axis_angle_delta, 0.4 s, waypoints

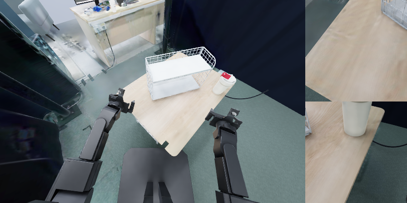R 437 -358 119, 83 -42 -36, -42 -90 7, 99. L 535 193 112, 82 -19 -54, -32 -94 -16, 100. Base. Camera 220 25 625, 50 0 -87, 1 -100 0

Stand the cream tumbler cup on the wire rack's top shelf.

right position: 13.7 -7.4 -2.4; rotation: -0.15 -0.97 -0.21 13.5
left position: 0.0 0.0 0.0; gripper: 9.9
base: 0.0 0.0 0.0
